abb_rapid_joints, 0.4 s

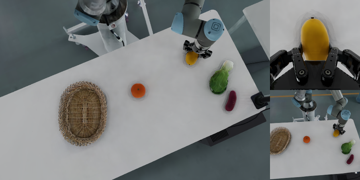R joints 165 -113 -113 -43 90 97, 271 484 18, 0 0 -100, -38 -93 0, 58. Camera 633 205 1073, -15 -1 -99, -6 100 0
MoveAbsJ [164.8,-112.9,-113.2,-43.4,89.7,96.9], vmax, fine, tool0;
g_MoveTo 58.3;

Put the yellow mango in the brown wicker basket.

MoveAbsJ [164.7,-111.2,-112.7,-45.7,89.7,96.8], vmax, fine, tool0;
g_MoveTo 18.1;
